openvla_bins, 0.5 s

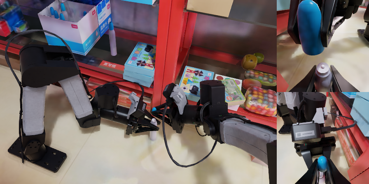R 57 62 726, -86 -4 51, 39 -69 61, 15. L 58 110 774, 96 28 -3, -24 74 -63, 21. Camera 736, 0 -68 -74

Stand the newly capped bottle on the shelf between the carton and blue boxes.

128 134 135 129 128 128 0 128 128 128 128 128 128 0
